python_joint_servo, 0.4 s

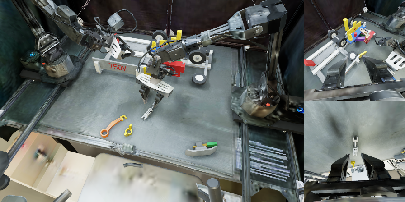R joints 8 19 9 16 55 110, -117 -32 57, -24 7 -97, -34 -94 2, 36. L joints -17 -11 41 68 51 -104, 50 96 181, 58 -59 -57, -71 -71 0, 45. Camera -563 -161 708, 57 15 -81, 25 -97 -1
right.servo_j([0.131, 0.337, 0.161, 0.283, 0.959, 1.914])
right.gripper.move(0.036)
left.servo_j([-0.293, -0.191, 0.719, 1.186, 0.896, -1.816])
left.gripper.move(0.045)

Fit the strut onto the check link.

right.servo_j([0.138, 0.346, 0.210, 0.269, 0.898, 1.933])
right.gripper.move(0.037)
